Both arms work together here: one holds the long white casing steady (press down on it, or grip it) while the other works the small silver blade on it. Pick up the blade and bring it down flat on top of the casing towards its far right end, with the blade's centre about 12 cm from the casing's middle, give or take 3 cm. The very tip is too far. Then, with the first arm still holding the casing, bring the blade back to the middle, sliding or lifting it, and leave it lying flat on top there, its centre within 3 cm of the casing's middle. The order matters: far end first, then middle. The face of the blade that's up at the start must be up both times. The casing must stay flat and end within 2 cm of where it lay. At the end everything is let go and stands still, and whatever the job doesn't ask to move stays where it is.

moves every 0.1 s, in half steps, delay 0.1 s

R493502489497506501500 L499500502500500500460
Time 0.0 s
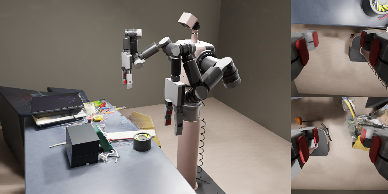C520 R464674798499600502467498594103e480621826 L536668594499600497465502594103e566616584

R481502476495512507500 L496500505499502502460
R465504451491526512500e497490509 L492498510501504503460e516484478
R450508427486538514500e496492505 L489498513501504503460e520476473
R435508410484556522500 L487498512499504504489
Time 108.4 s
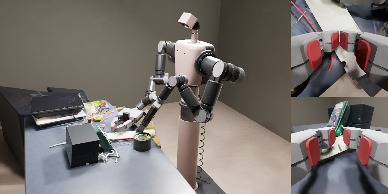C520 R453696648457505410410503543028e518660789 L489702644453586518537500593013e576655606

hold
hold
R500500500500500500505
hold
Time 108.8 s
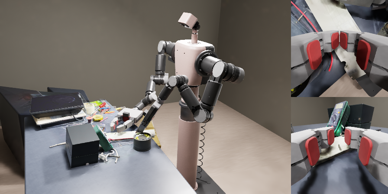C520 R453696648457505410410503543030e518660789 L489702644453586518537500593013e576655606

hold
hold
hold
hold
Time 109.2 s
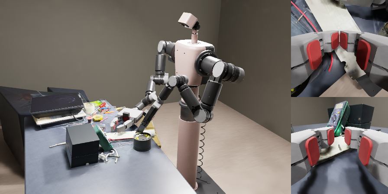C520 R453696648457505410410503543029e518660789 L489702644453586518537500593013e576655606

hold
R500500500500500500505
hold
hold
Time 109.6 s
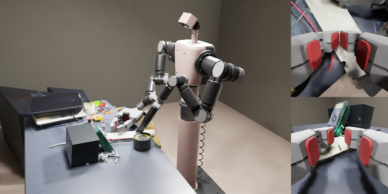C520 R453696648457505410410503543028e518660789 L489702644453586518537500593013e576655606

hold
hold
hold
hold
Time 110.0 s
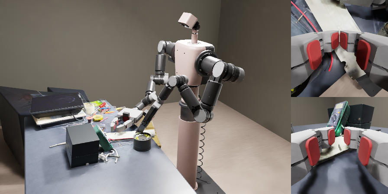C520 R453696648457505410410503543026e518660789 L489702644453586518537500593013e576655606

hold
hold
hold
hold
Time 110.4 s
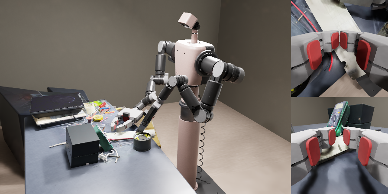C520 R453696648457505410410503543028e518660789 L489702644453586518537500593013e576655606

hold
hold
hold
hold
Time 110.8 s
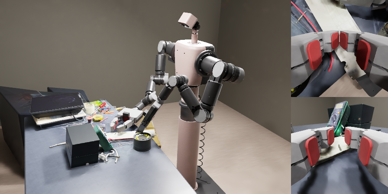C520 R453696648457505410410503543031e518660789 L489702644453586518537500593013e576655606

hold
hold
hold
hold
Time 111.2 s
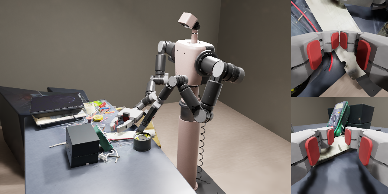C520 R453696648457505410410503543029e518660789 L489702644453586518537500593013e576655606

hold
R500500500501500498505
hold
hold
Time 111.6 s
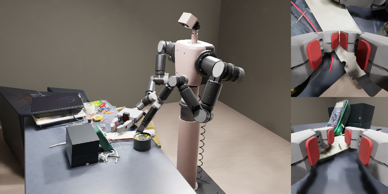C520 R453697648458506410410503543025e518660790 L489702644453586518537500593013e576655606

hold
hold
hold
hold
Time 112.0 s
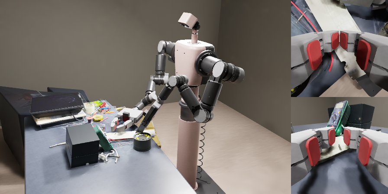C520 R453697648458506410410503543027e518660790 L489702644453586518537500593013e576655606

R501506504499496502500
R501512509497494501500
R501518509499496504500
R502516505499496504505
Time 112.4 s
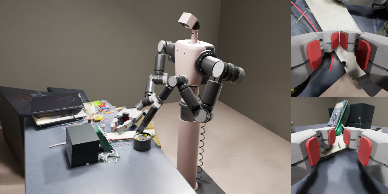C520 R452699650459504409409503541031e515658788 L489702644453586518537500593013e576655606

R503516503
R503510499e508494484
R501508498
R500504500
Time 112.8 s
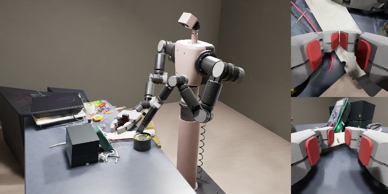C520 R453700650461503408408502539030e515655784 L489702644453586518537500593013e576655606

R501502498e503500497
hold
hold
Re498506510
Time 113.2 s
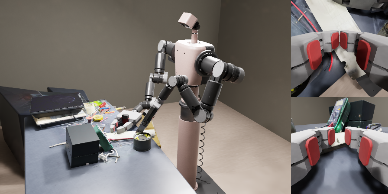C520 R453700650460503408408503540029e516654781 L489702644453586518537500593013e576655606

Re500508513
Re500508513
R500494500
R500488500
R501490498e508534548
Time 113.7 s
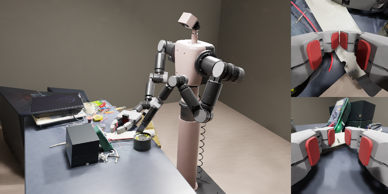C520 R453700650461503408408503539029e516654782 L489702644453586518537500593013e576655606

R499490496503500497500e507524532
R500496494e503510514
R498494493
R499508497
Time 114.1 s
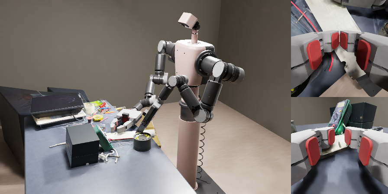C520 R453699649461505408408503539029e517658787 L489702644453586518537500593013e576655606

R501512498
R501510498
R501506498e499494491
R500504500e501498496
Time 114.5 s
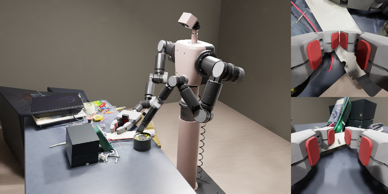C520 R453700649461505408408503539029e516655783 L489702644453586518537500593013e576655606

R500504500e501500498
Re499502502
Re499506508
Re500508511
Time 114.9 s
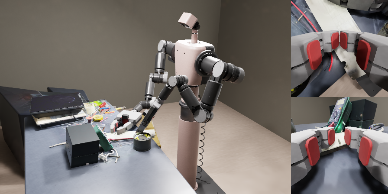C520 R453700649461504408408503539029e516653781 L489702644453586518537500593013e576655606

Re502510513
Re502512513
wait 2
R500502500500500500491
R500502500500500500491
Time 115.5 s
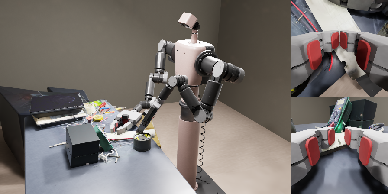C520 R453700648461504408408503539023e516653780 L489702644453586518537500593013e576655606

R500500500500500500494e504506508
R500502500500500500493e504506508
Re504506508
Re504508508
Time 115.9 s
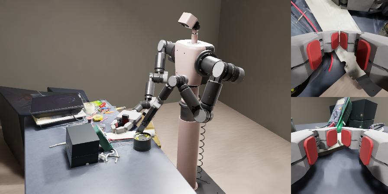C520 R453700648461504408408503539011e516653780 L489702644453586518537500593013e576655606

Re503508510
Re503508510
Re503508510
Re503508510
Re503508510
Re503508510
Re503508510
Re503508510
Re503508510
Re503508510
R500500500 L500502500
R500498500
R500496500
R500496500
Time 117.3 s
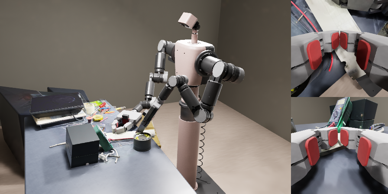C520 R453700648461505408408503539012e516653781 L489702644453586518537500593013e576655606

R498492499e508528537
R498490499e508530537
R496488499501502498500e504522529
R494492500
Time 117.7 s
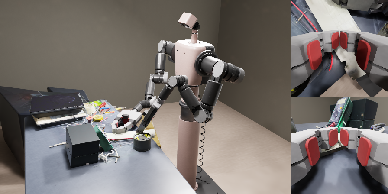C520 R453700648461506408408503539012e517656784 L489702644453586518537500593013e576655606

R495492496
R493494495502502501500
R489496496 Le500506511
R487494495501502498500 Le500506513
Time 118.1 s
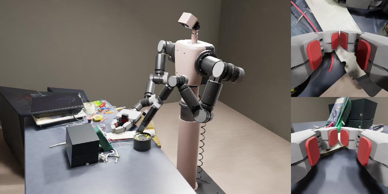C520 R452699648460507409408502540012e517657786 L489702644453586518537500593013e576655607

R489498494
R488498493501502498500
R488498491503504499500
R488498491
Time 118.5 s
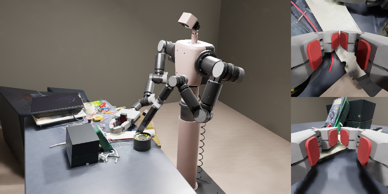C520 R449699646459509409409502542012e516655784 L489702644453586518537500593013e576656608

R489498494503502499500e488488493
R488494493e489492496
R489496494501502498500
R490498492
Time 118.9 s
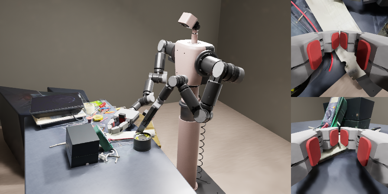C520 R447699645457511410410502543012e514653782 L489702644453586518537500593013e576656608

R491496495
R491494495502500501500e494494498
R495500496e496498501 Le500506513
R494500498 Le499506515
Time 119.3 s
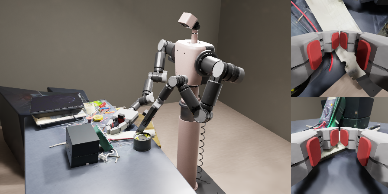C520 R445699644457512411410503544012e514650779 L489702644453586518537500593013e576656608

R499500497
R499502497e500494494
R499504497
R500504500e500494494
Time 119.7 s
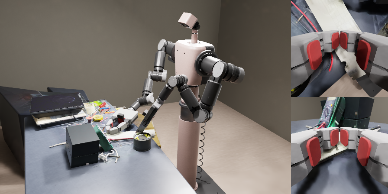C520 R444700644456513411410503544012e513648776 L489702644453586518537500593013e576657610

R501504498e501498496
R499504497
hold
R498502499
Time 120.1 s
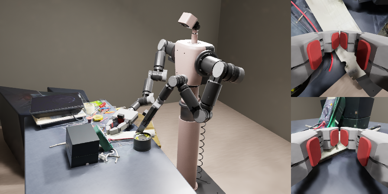C520 R444700644456513411410503544012e514647775 L489702644453586518537500593013e576657610

hold
Le500506513
Le500506513
hold
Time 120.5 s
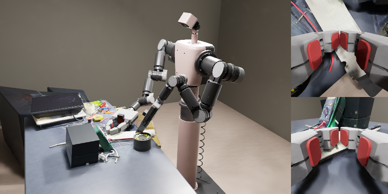C520 R444700644456513411410503544012e513647775 L489702644453586518537500593013e576657611

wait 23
R500498500500500500500
R500496500
R500496500
R500494500
R500494500e503534537
R501494503e503534537
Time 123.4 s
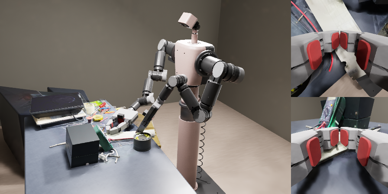C520 R445699643457513411410502544012e514649777 L489702644453586518537500593013e576657611

R501496504e504530536
R501492503
R501496503
R501498504
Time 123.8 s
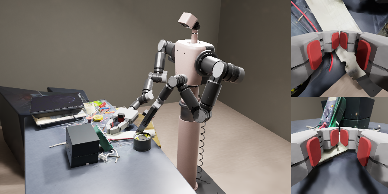C520 R445699644457513411410502544012e514653781 L489702644453586518537500593013e576657611

R501498504
R501496504
R501496504
R501496504
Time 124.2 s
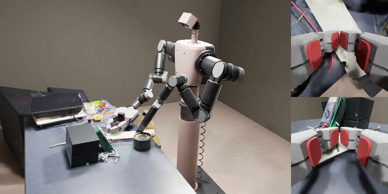C520 R445698645457513411410502544012e516655783 L489702644453586518537500593013e576657611

Re492502510
R501498504e490502509
R501500504502498501500
R501498504
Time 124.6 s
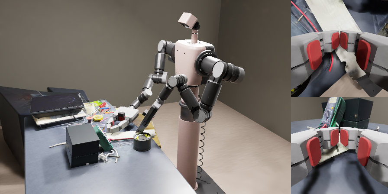C520 R446697645457513411410502544012e515656785 L489702644453586518537500593013e576657611

R500498506
R501500504
R501500504
R501498504
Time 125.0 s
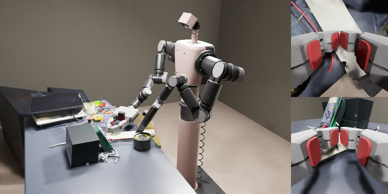C520 R446697646457514411410502543012e516657787 L489702644453586518537500593013e576657611

R501498504
R501500504499500502500
R502500505
R502500505
